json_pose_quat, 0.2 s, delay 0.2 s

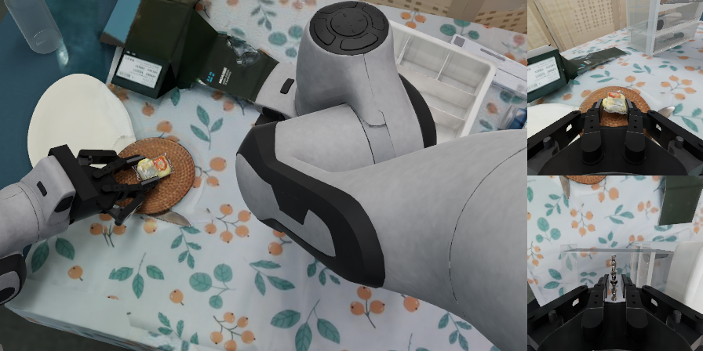R 470 36 157, 7 -1 -100, 98 -16 7, 21. L 433 322 45, 74 -46 -49, -59 -79 -14, 34. Camera 111 6 862, 42 14 -90, 31 -95 0
{"right": {"position": [0.470, 0.036, 0.157], "rotation": [0.025, 0.762, 0.646, 0.024], "gripper": 0.021}, "left": {"position": [0.433, 0.322, 0.045], "rotation": [0.098, 0.808, -0.306, 0.495], "gripper": 0.034}}

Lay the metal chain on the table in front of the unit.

{"left": {"position": [0.430, 0.323, 0.046], "rotation": [0.097, 0.809, -0.306, 0.492], "gripper": 0.000}}
